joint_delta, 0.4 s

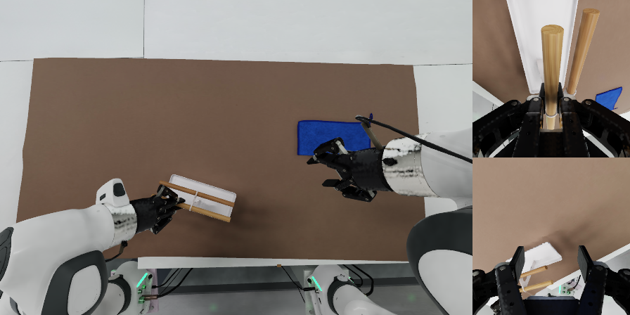R joints 4 -17 8 -120 22 106 59, 449 -220 302, -4 32 -95, -78 -60 -17, 65. L joints -6 -32 -28 -150 -48 128 -69, 354 144 184, 7 -44 -89, 94 -28 21, 16. Camera 444 -19 752, 9 -1 -100, 1 -100 1

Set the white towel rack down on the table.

R521449555416576605650499 L527571381577508611277484
